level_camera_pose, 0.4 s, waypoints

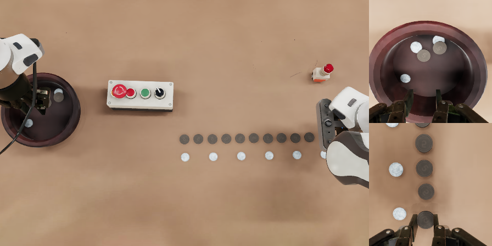R 420 858 126, 0 100 0, -2 0 100, 28. L -366 784 180, 0 97 -22, 100 1 1, 38. Camera 892, 2 98 18, 100 -2 0
R605714281500600500498500600028 L408696295500597478600501501038

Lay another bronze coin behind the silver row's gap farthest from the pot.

R605714282500600500498500600000 L408696295500598478600501501038
